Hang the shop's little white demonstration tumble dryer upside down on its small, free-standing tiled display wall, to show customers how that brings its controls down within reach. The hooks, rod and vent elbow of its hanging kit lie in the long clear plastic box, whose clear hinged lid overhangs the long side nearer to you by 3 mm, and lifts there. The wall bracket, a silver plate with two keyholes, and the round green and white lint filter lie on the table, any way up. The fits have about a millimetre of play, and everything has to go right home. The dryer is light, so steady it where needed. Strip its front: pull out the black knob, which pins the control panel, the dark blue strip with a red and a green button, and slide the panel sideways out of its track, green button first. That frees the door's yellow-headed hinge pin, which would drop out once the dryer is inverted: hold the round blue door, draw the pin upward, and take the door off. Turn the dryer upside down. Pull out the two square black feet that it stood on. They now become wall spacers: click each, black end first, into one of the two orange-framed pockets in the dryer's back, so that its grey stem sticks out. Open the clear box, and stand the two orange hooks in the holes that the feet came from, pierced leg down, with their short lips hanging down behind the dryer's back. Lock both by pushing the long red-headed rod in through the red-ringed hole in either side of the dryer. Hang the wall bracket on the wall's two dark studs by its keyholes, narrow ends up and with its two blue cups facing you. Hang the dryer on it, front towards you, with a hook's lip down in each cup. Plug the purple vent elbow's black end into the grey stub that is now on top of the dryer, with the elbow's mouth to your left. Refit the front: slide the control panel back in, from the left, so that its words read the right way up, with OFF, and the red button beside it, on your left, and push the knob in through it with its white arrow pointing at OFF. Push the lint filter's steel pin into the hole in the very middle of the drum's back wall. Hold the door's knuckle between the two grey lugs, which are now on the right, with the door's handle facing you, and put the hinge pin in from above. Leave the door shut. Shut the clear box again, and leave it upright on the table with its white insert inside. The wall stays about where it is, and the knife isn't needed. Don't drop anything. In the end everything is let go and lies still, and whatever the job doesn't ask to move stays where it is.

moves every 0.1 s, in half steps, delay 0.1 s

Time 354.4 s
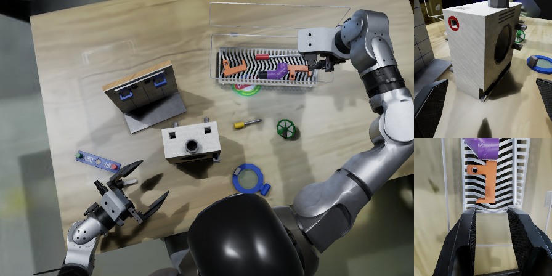C580 R554712327474596503503498600026e572664280 L468712266575514565566498425080e434677203

R512506502
R507502503
R504502501
R504502501
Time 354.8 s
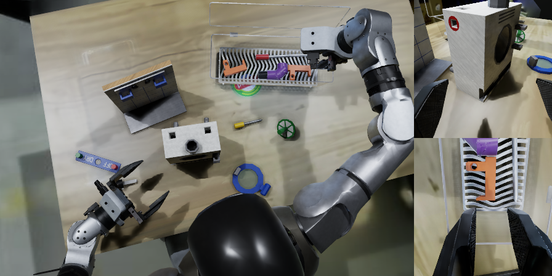C580 R555713327473596502505499600026e571665281 L468712266575514565566498425080e434677203

R504502501
R504502501
R504502501
R504502501
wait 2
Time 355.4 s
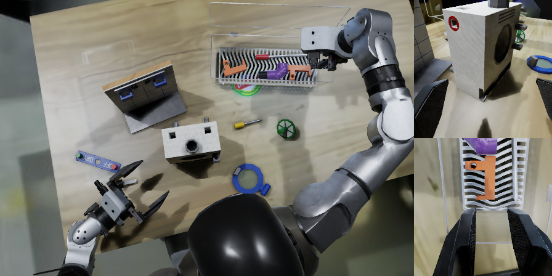C580 R555713328473596502505500600026e571665281 L468712266575514565566498425080e434677203

hold
R496524500501500498500
R489542502
R489546502501500496500
R491540501
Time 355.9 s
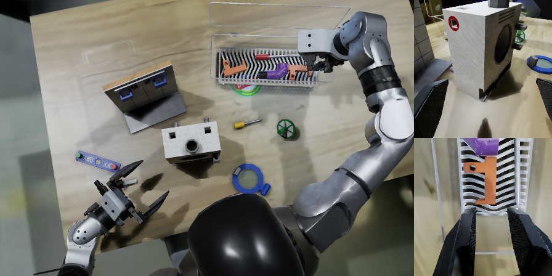C580 R554717328473596502505500600026e571667281 L468712266575514565566498425080e434677203

R496534500
R496532499
R498520499
R501518498
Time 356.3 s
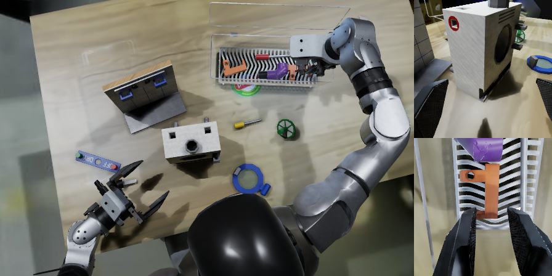C580 R552723328474597502504499600026e570669282 L468712266575514565566498425080e434677203

R500516500
R500518500
R500516500
R500516500
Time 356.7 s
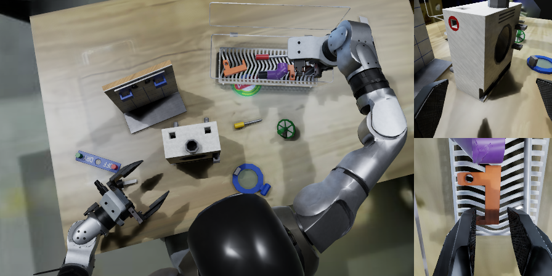C580 R552725328474597502505499600026e569670282 L468712266575514565566498425080e434677203

R501516498
R501516498
R501510498
R501506498
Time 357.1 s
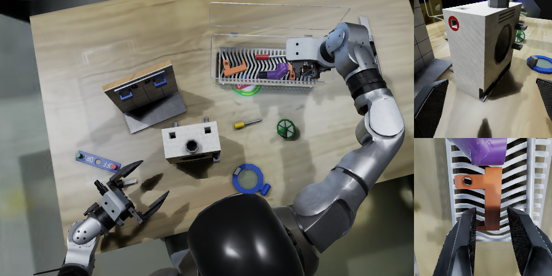C580 R551727328474597502505499600026e569671283 L468712266575514565566498425080e434677203

R503504499
R503504499
R503504499
R503504499
R503504499
R503504499
R503504499
R503504499
R503504499
R503504499
R503504499
R503504499500500500474
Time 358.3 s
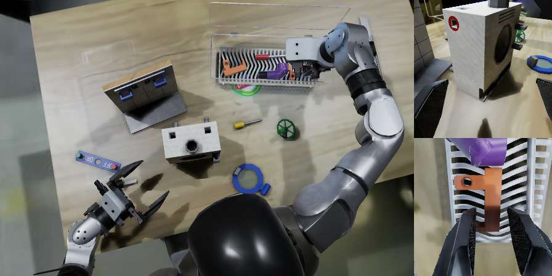C580 R551727328474597502505499600026e569672283 L468712266575514565566498425080e434677203

R501502498500500500474
R502502501501502498486
R501502498500502500489
R503504499500500500489
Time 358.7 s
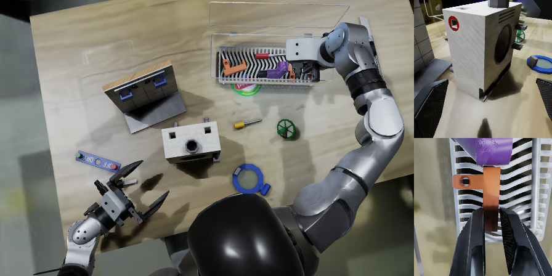C580 R551727328474597502505499600012e569672283 L468712266575514565566498425080e434677203

R500502500500500500489
hold
hold
hold
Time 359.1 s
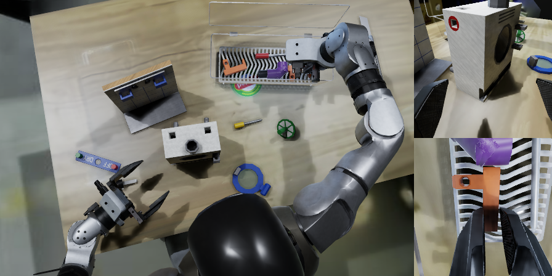C580 R551727328474597502505499600012e569671283 L468712266575514565566498425080e434677203

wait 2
R501476498
R501448498
R495426496
R494412500
R480416501506490502490
